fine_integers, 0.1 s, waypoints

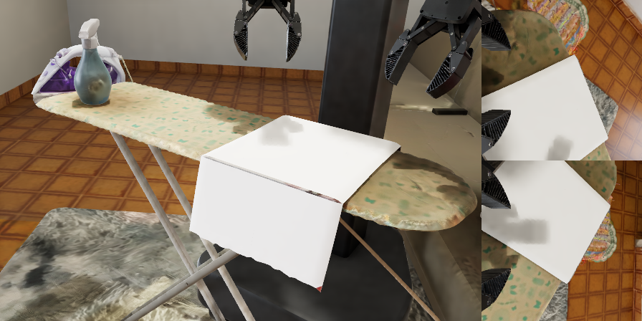R 233 -35 146, 41 28 -87, 55 -83 -1, 74. L 238 242 143, 44 -22 -87, -43 -90 1, 74. Camera 1006 416 336, -76 -49 -42, -56 83 4
23313,-3487,14637,-27721,-8329,-7277,7414,23777,24195,14293,28589,-6387,7518,7401

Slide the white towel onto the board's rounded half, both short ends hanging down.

23640,-4753,15526,-27830,-8070,-7551,10503,23969,24598,15310,28472,-6395,7777,10496
